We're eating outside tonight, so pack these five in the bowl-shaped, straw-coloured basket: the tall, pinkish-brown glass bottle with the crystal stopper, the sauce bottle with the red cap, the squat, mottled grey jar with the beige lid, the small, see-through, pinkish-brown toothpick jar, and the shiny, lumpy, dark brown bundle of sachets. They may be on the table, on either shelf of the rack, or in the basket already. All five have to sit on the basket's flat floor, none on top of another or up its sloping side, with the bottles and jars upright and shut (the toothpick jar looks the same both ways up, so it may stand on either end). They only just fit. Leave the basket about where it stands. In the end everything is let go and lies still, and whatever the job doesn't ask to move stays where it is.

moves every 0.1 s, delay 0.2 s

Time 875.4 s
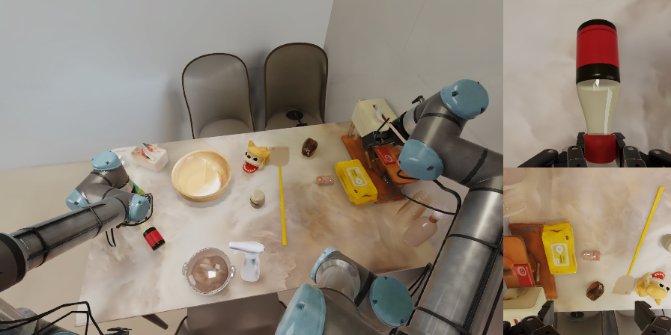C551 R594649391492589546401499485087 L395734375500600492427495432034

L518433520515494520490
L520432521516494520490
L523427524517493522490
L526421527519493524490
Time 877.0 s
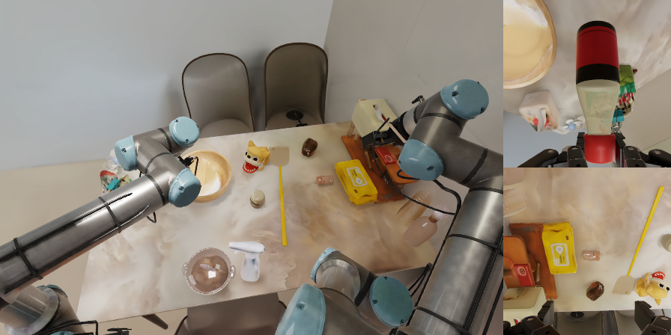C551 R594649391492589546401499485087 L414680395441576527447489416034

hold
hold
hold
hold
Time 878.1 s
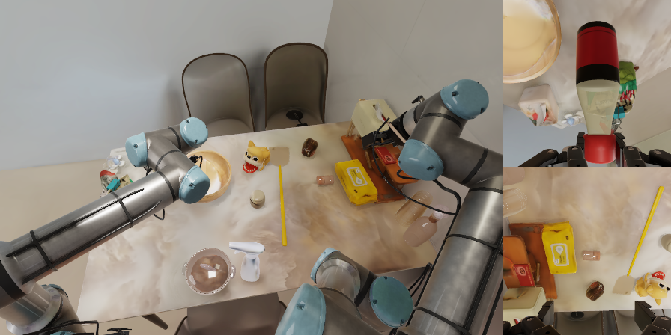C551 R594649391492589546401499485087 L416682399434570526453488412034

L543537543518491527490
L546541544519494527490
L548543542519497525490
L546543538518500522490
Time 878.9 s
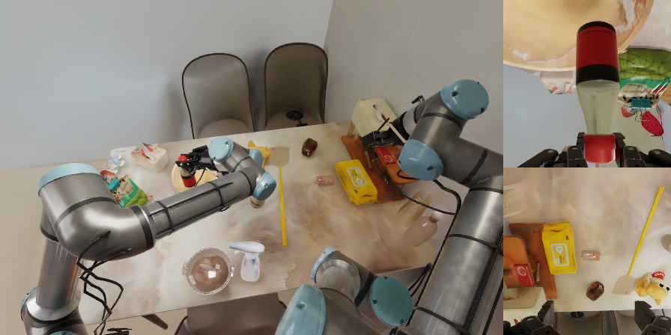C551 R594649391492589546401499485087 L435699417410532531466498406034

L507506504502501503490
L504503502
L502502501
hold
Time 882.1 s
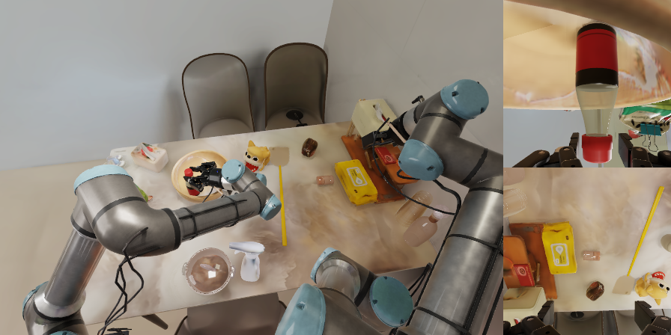C551 R594649391492589546401499485087 L436719417410526534465500406048

L510490496
L525474493496502494500
L538460490492505489500
L552450489488508483536
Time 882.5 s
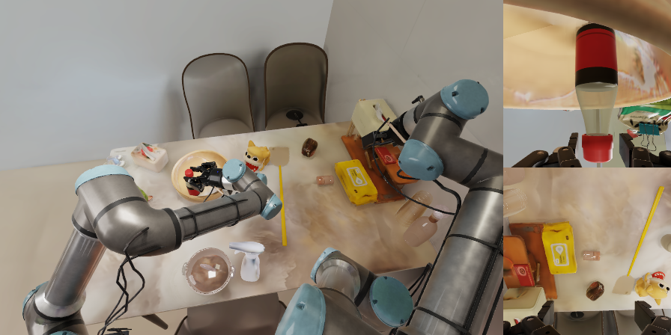C551 R594649391492589546401499485087 L437718416409526533466500406048

L563444488485509478536
L551456491488508482536
L537469493491506487536
L522481496495504492528
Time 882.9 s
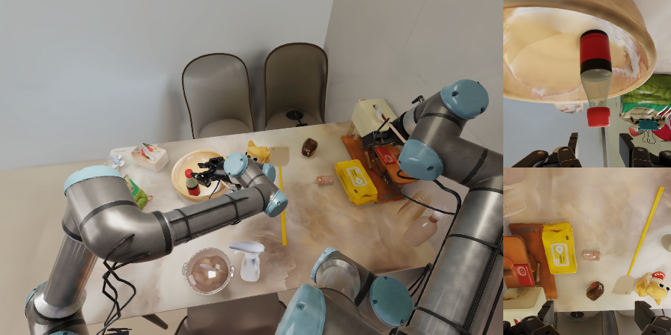C551 R594649391492589546401499485087 L450707414416542534460495408056

L511489498497502496513
L506493499
L503495500
L502497500
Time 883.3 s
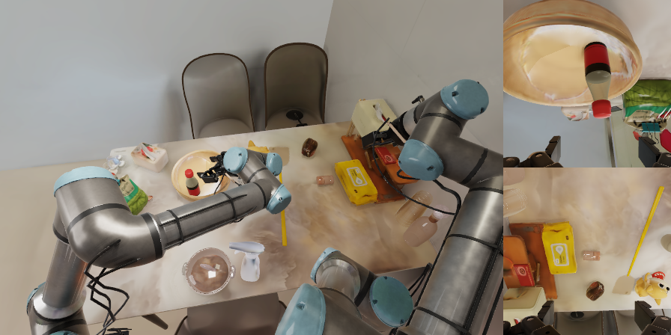C551 R594649391492589546401499485087 L455703413420548535457494410084

hold
hold
hold
hold
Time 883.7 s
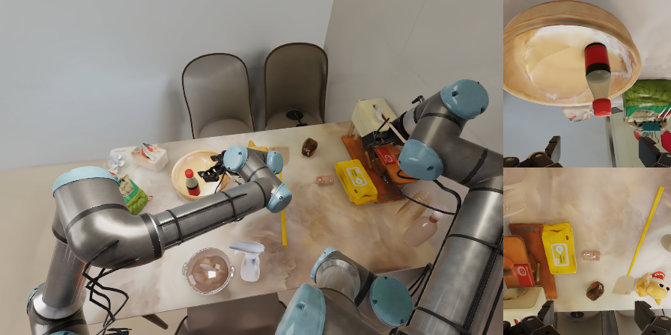C551 R594649391492589546401499485087 L455702413420549535457494410084

hold
L500504499499500499500
L504513495495498495500
L512527490489497489500
L524541485481497482500
L539554481475499474500
L558563479469503466500
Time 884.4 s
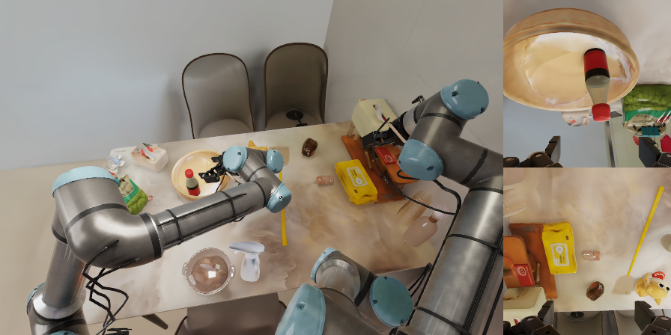C551 R594649391492589546401499485087 L457706411423555531458492410084

L577563480467508459500
L593558483467514454500
L604547487470519451500
L608533492474523450500
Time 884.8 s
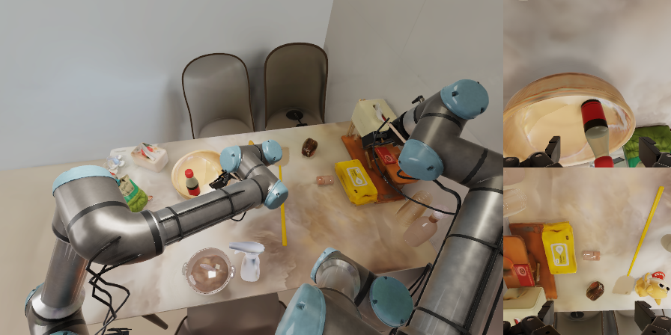C551 R594649391492589546401499485087 L471720406443581515452482414084

L603519495480525453500
L589507498486524459500
L568501499491519469500
L545498500495513479500
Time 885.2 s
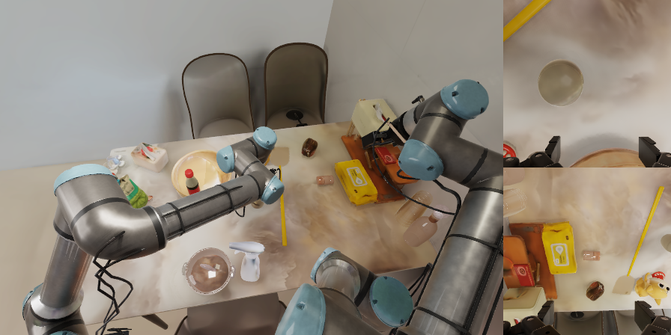C551 R594649391492589546401499485087 L496728404482598503432490427084

L526499500497508488500
L513500500498505494500
L506501500499502497500
L503501500
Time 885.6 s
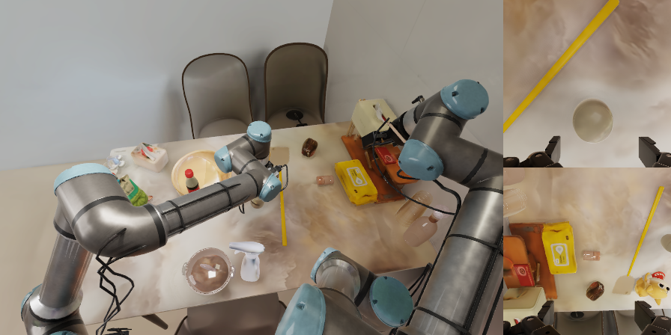C551 R594649391492589546401499485087 L506727404499600500424499435084

L501502501
hold
hold
hold
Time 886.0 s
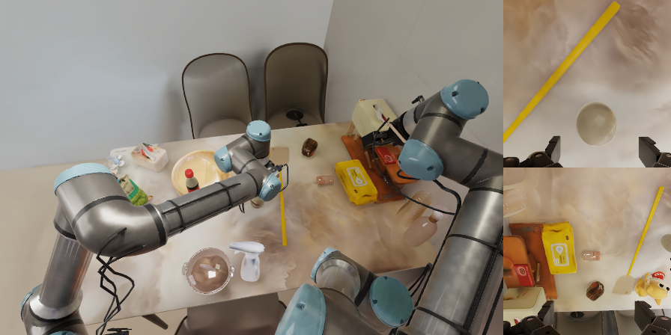C551 R594649391492589546401499485087 L507727404500600500423500436084

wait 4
L500505499
L500511498
L500512498
L500517497
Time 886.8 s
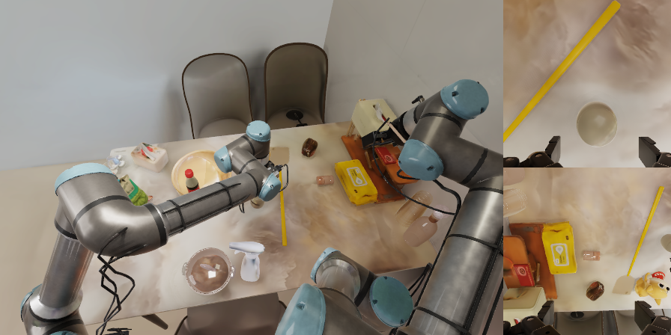C551 R594649391492589546401499485087 L507728405500600500423500436084

L501519497
L501516497
L501518498
L500520498
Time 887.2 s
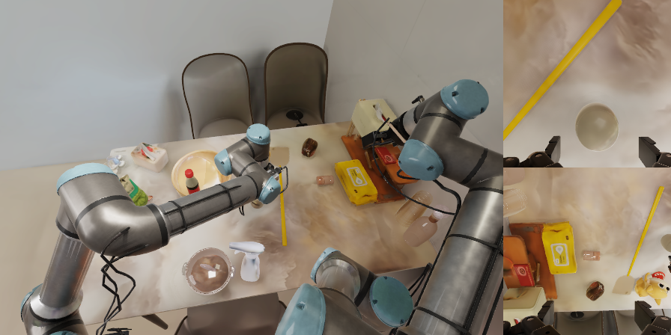C551 R594649391492589546401499485087 L507732404500600500423500436084

L500522499
L500524499
L500525499
L500526499
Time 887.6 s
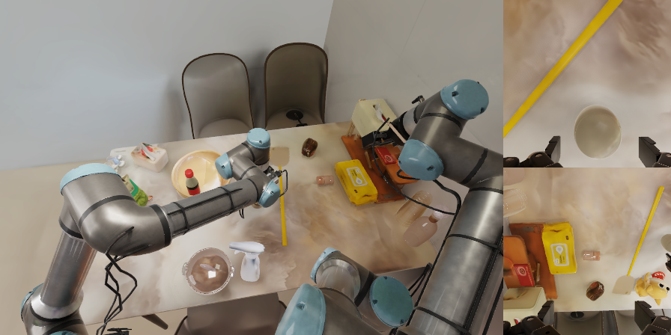C551 R594649391492589546401499485087 L507736404500600500423500436084

L500523499
L500520499
L500516499500500500460
L500512499500500500460
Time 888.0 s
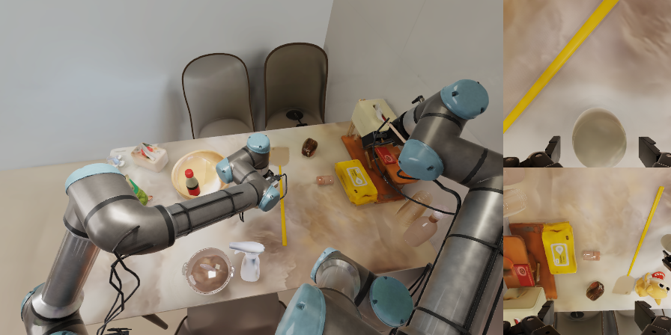C551 R594649391492589546401499485087 L507742404500600500423500436084

L500509499500500500460
L500506499
L500504499500500500460
L500503499500500500460
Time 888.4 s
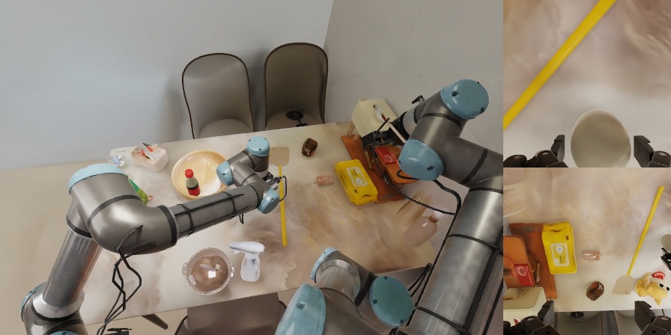C551 R594649391492589546401499485087 L507744404500600500423500436063

L500503499500501500460
L499503498500501500460
L499502498
L499502498
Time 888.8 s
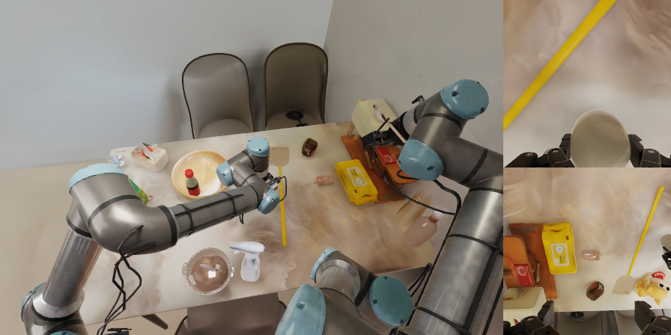C551 R594649391492589546401499485087 L507744404500600500423501436063

L499495498
L499487498
L499467498
L500446499
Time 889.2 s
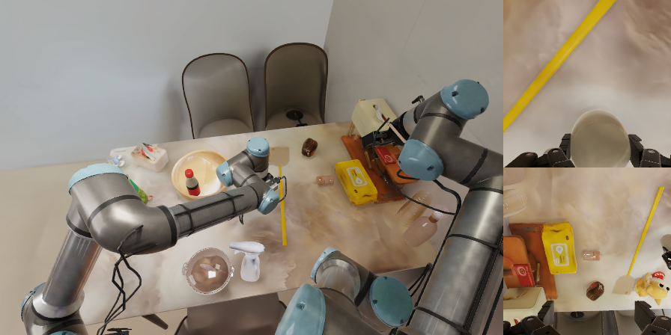C551 R594649391492589546401499485087 L507745404500600500423500436063

L501428500
L501419500
L501414500
L500411499
